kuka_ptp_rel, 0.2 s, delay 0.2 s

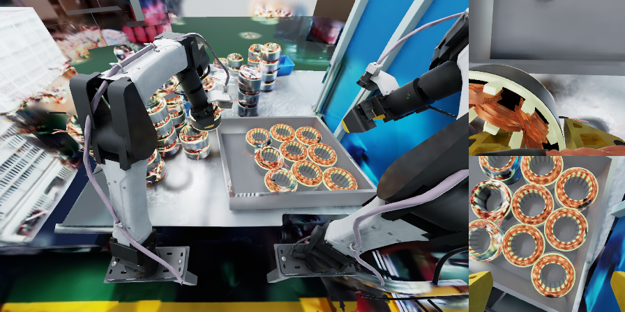R joints -36 87 99 -88 -24 -58, 276 -345 284, 42 21 -88, 42 -91 -1, 94. L joints -17 119 120 -83 13 62, 398 73 188, 7 -25 -97, -98 -18 -2, 27. Camera -75 1 567, 64 -2 -77, -2 -100 1

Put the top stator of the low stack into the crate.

R: GRIP(94.0)
L: PTP_REL {A1 -3.35, A2 5.68, A3 7.39, A4 -0.60, A5 -0.16, A6 -3.02}
L: GRIP(0.0)
